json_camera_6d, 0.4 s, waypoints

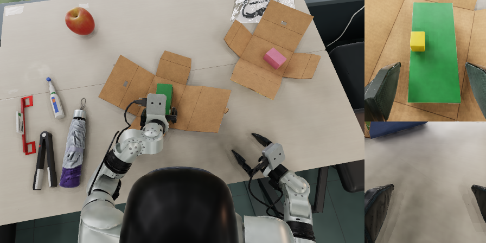R 188 69 653, -60 -60 53, 79 -56 26, 82. L -64 -41 682, 6 -53 84, 100 7 -2, 69. Camera 671, 0 -31 -95
{"right": {"position": [0.188, 0.069, 0.653], "rotation": [-0.144, -0.576, -0.804, 0.787, -0.559, 0.260], "gripper": 0.082}, "left": {"position": [-0.064, -0.041, 0.682], "rotation": [0.052, -0.843, -0.535, 0.997, 0.075, -0.020], "gripper": 0.069}}

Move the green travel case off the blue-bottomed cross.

{"right": {"position": [0.188, 0.069, 0.653], "rotation": [-0.144, -0.576, -0.804, 0.787, -0.559, 0.260], "gripper": 0.082}, "left": {"position": [-0.064, -0.038, 0.698], "rotation": [0.053, -0.844, -0.533, 0.997, 0.075, -0.019], "gripper": 0.067}}
